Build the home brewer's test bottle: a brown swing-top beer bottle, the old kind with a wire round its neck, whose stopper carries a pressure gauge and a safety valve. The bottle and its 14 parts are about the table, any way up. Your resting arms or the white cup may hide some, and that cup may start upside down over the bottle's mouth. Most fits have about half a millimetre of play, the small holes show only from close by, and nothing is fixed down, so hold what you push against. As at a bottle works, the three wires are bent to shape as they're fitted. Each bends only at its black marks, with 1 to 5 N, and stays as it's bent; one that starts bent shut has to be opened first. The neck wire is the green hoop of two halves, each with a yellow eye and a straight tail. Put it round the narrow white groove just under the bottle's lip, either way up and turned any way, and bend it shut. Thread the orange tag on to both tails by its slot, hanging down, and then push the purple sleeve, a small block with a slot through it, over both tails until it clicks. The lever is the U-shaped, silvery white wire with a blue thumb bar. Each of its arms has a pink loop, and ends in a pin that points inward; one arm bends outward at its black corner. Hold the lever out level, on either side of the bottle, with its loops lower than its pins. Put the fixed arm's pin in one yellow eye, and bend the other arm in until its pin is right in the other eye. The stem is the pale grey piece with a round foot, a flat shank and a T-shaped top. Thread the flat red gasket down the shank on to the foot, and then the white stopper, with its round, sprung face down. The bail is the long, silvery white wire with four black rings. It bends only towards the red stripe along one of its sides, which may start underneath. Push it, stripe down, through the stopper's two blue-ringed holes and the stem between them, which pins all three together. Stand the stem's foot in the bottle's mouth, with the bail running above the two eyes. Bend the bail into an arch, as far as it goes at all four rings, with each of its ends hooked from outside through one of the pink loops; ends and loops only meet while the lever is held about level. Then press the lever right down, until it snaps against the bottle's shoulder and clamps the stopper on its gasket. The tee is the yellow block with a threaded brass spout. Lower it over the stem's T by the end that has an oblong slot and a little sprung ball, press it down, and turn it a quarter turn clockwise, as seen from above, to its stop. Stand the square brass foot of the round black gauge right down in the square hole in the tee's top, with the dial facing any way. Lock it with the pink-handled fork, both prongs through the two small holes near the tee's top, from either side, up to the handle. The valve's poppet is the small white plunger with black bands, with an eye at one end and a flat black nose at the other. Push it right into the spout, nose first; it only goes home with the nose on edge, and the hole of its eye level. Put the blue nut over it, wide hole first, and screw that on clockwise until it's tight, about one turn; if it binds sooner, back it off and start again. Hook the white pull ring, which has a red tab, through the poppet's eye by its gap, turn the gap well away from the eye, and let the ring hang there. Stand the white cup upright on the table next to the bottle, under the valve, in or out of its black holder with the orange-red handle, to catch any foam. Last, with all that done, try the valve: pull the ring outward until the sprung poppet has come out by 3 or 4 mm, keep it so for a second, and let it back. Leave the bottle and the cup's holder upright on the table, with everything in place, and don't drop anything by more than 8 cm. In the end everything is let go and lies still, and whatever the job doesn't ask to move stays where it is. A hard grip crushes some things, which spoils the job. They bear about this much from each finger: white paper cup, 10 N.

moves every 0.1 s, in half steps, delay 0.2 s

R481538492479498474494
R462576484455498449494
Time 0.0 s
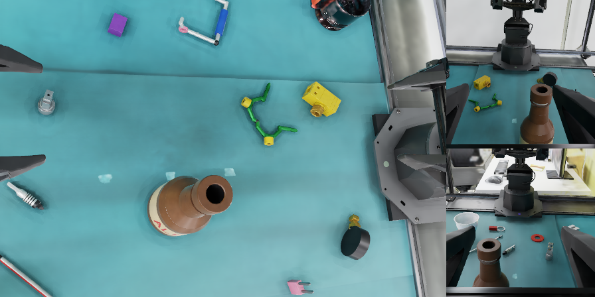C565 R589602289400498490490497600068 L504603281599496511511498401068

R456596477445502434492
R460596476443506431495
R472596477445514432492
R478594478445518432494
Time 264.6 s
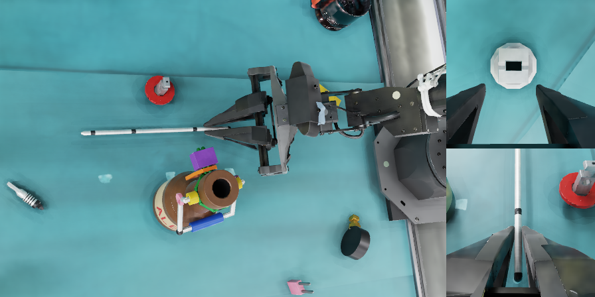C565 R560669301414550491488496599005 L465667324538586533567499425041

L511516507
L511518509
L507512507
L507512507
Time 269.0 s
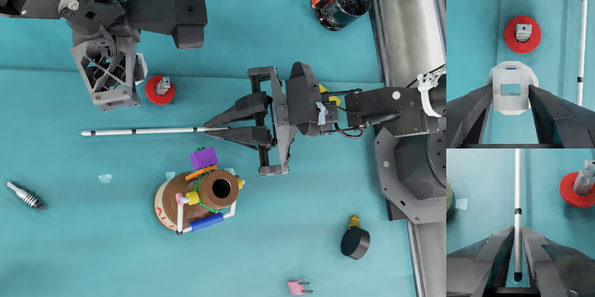C565 R560669301414550491488496599004 L533656314550587507516499401028

L558504518505502490490
L537482512505500490490
L516482504503500494490
L512482503
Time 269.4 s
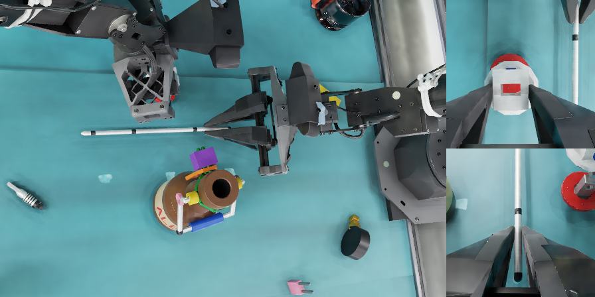C565 R560669301414550491488496599004 L544660314551586506513499401028

L512482505
L512482505
L510482503
L508484503
L506486503
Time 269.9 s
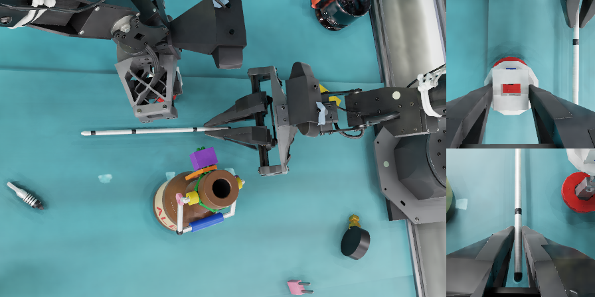C565 R560669301414550491488496599004 L545660314551586507513500401028

L506486503
L504488500
L502492500
L500494500
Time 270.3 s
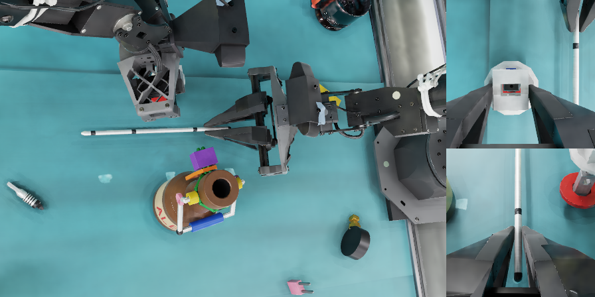C565 R560669301414550491488496599004 L545659315552585507513500401028

L500494500
L502492500
L500496500
hold
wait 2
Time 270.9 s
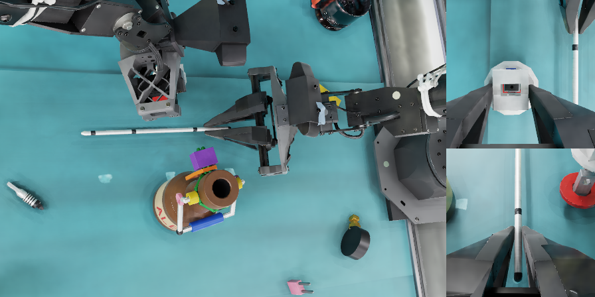C565 R560669301414550491488496599004 L546658315552585507513500401028

hold
L500502500
L500506500500502502490
L500506500
L498510500
L498512500502502504490
L500514500
L500514498
